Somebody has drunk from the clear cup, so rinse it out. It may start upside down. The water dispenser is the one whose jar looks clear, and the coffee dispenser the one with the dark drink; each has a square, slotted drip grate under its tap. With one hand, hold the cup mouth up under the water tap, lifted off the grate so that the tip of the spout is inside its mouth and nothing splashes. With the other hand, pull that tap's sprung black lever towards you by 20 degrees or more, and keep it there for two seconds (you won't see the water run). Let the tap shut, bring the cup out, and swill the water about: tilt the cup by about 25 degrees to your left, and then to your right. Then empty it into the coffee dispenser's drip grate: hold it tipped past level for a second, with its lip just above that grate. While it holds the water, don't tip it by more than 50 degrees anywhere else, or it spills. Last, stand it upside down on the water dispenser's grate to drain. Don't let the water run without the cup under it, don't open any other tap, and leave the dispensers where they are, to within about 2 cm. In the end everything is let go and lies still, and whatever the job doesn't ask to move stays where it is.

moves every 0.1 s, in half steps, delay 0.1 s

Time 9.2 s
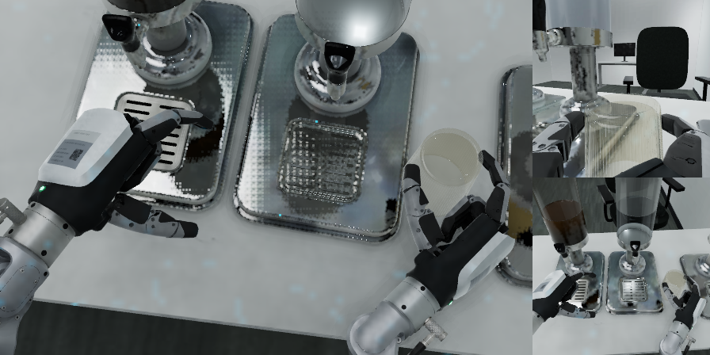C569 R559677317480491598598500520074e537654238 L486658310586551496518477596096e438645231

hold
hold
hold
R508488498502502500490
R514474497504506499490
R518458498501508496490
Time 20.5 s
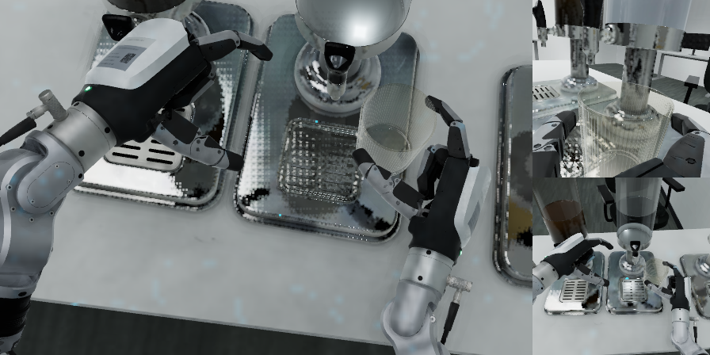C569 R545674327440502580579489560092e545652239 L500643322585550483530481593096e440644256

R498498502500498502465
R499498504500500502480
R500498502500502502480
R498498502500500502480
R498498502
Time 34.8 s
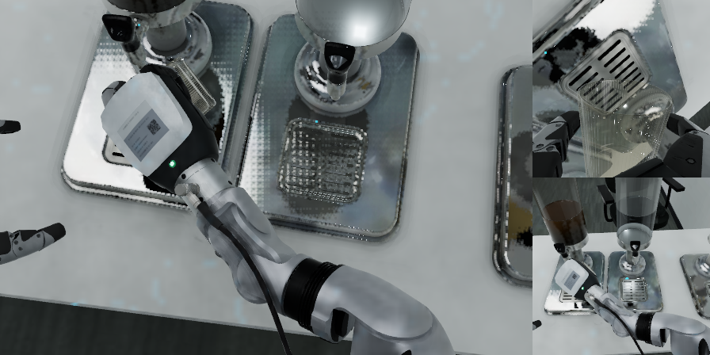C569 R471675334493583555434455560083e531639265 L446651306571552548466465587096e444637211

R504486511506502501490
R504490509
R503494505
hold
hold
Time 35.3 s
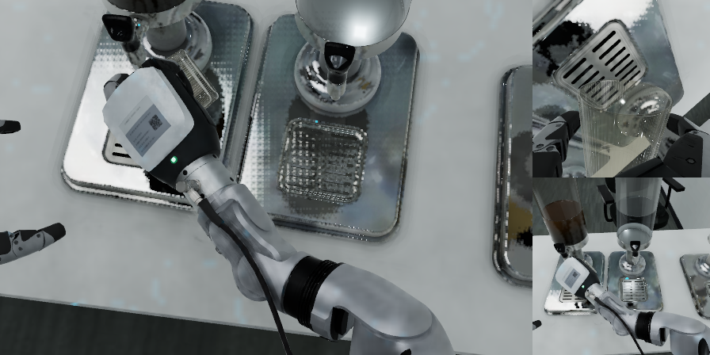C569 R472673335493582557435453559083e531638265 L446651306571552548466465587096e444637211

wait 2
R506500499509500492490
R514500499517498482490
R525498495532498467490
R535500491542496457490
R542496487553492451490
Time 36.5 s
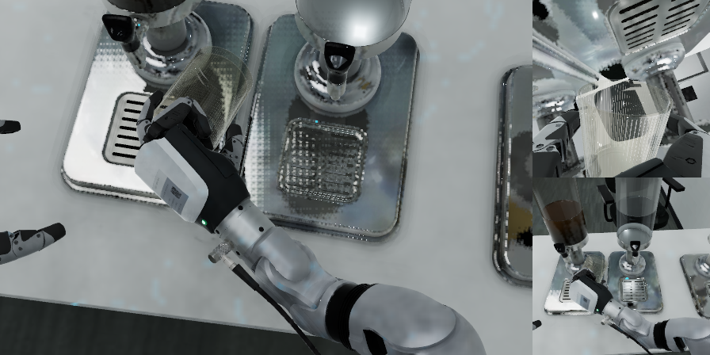C569 R486672331515537592409469527083e540640263 L446651306571552548466465587096e444637211

R602522449544474453490
R607526446538476456490
R611530453526486458490
R617534464518496460490
R606532489509508465490
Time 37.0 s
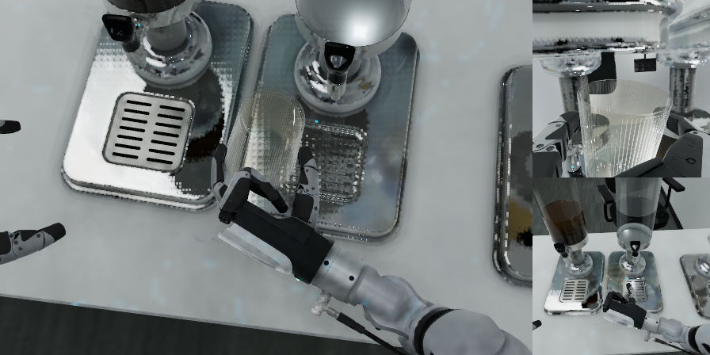C569 R509678320503505600400501503083e551641257 L446651306571552548466465587096e444637211

R596526511507520472490
R575520528503530485490
R563520528500532492490
R548522525498534498490
R537522523496536503490
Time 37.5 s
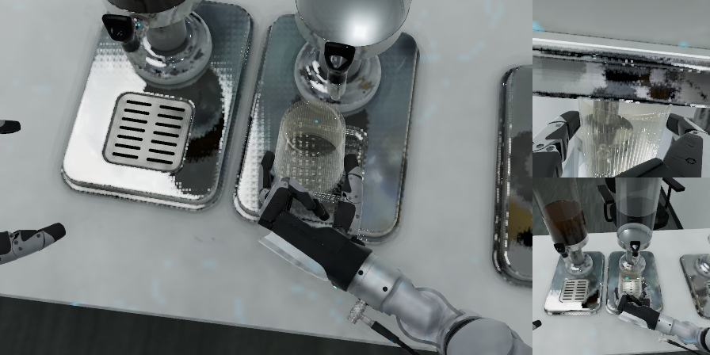C569 R519682321515503599402510514083e553641256 L446651306571552548466465587096e444637211

R535514520498528502490
R533508514500518500490
R533504510502514498490
R531500510502512498490e497498505
R528502507502510498490
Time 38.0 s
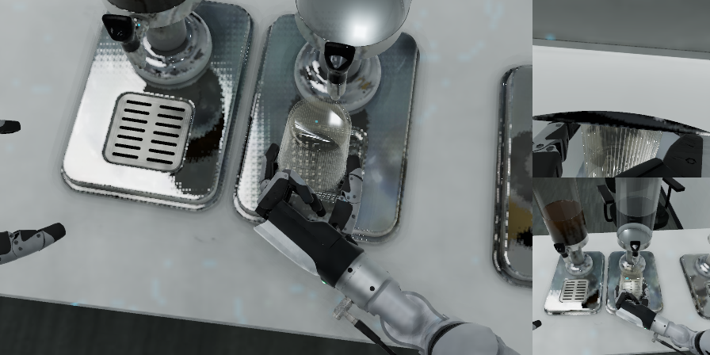C569 R520684323523504597403508523083e551643255 L446651306571552548466465587096e444637211

R527502505501508496490
R524498507502508498490
R513498504
R504500501
hold
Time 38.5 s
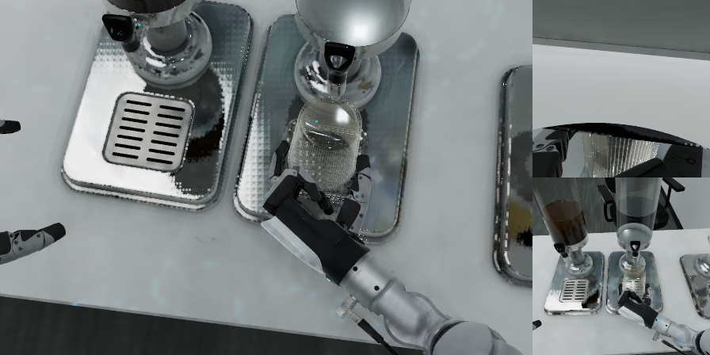C569 R523684324526504596404509526083e551643256 L446651306571552548466465587096e444637211

R503498504
hold
hold
hold
hold
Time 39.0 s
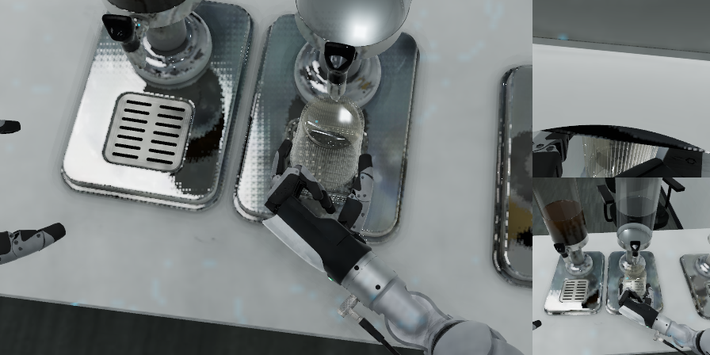C569 R523684324527504596404509526083e550643256 L446651306571552548466465587096e444637211

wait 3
R500504500
R500506500
R504506499500502500518
R504502501500502500518
R504502499500502500514
R504506497498502500505
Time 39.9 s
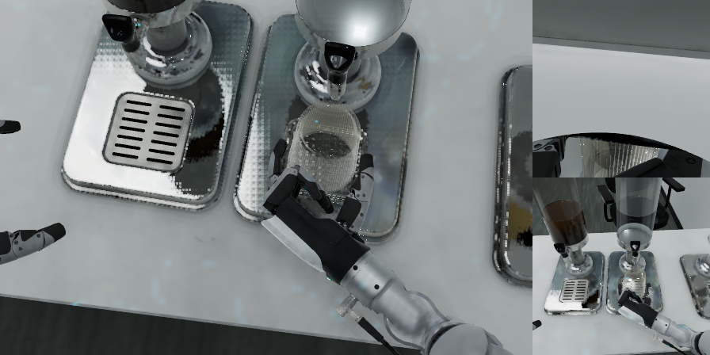C569 R523684324526503596404509526091e550644255 L446651306571552548466465587096e444637211

R502506498
R502508498
R502508498
R500498488500490498500
R498490478499482496500
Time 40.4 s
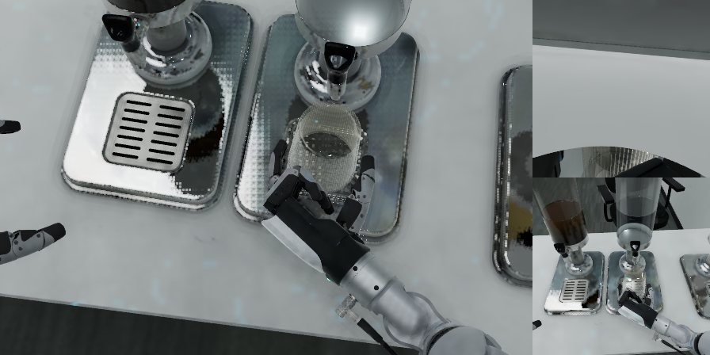C569 R523684324527504596404509526092e550643254 L446651306571552548466465587096e444637211

R496488458499468494500
R489490443495458497500
R498484431491452496500
R508478427487452496500
R509478435487460498500
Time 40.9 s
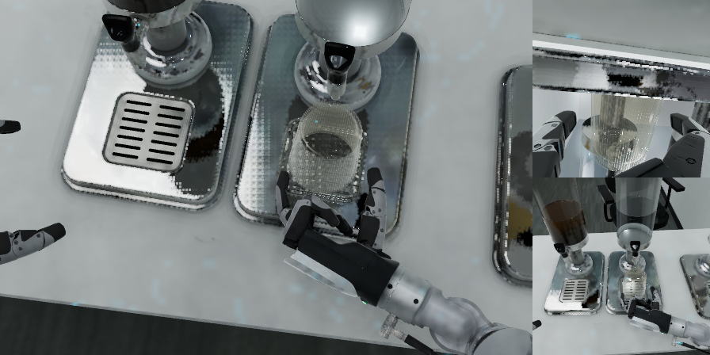C569 R526681313499507600401515498092e558638254 L446651306571552548466465587096e444637211

R503480446488470502500
R500486469494484501500
R499492486496494501500
R494500491
R496502493e506500491
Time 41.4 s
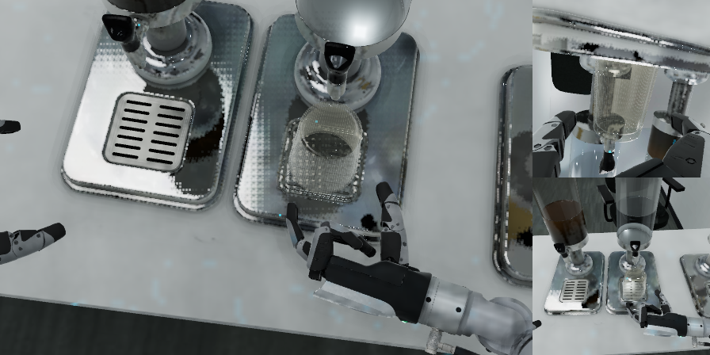C569 R526678307487512598402514485092e564633254 L446651306571552548466465587096e444637211

R499500496e506502491
R502500498
R495500497
hold
hold
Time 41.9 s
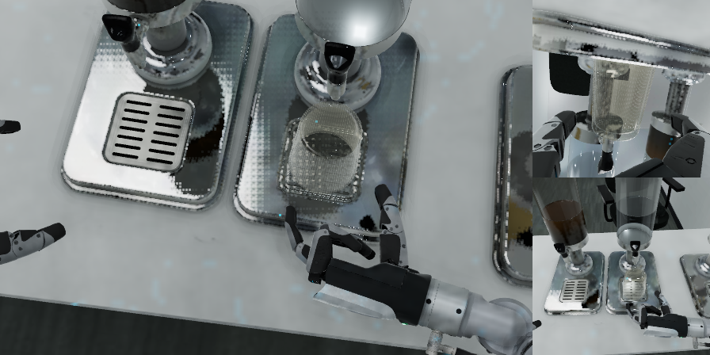C569 R526678306486513598402514484092e565632253 L446651306571552548466465587096e444637211

hold
hold
hold
hold
hold
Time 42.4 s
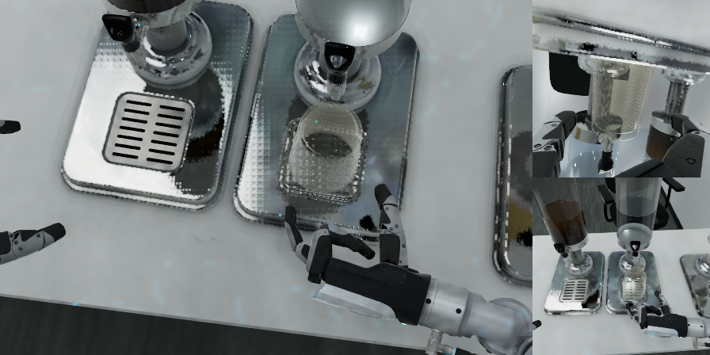C569 R526678306486512598402514484092e565632253 L446651306571552548466465587096e444637211

hold
hold
hold
hold
hold
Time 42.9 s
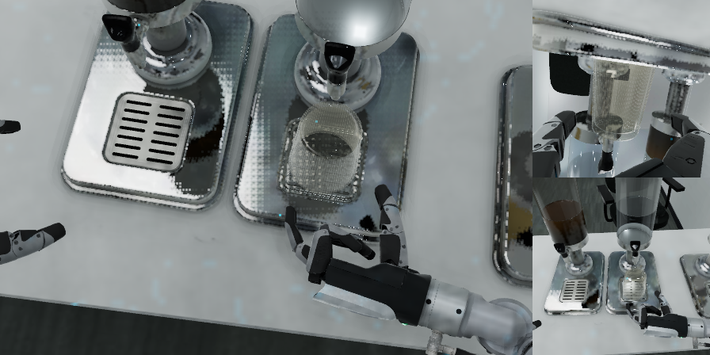C569 R526678306486513598402514484092e565632253 L446651306571552548466465587096e444637211

hold
hold
hold
hold
hold
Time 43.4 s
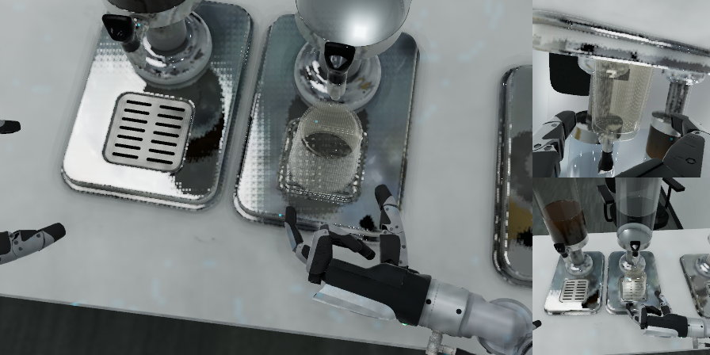C569 R526678306486513598402514484092e565632253 L446651306571552548466465587096e444637211

done
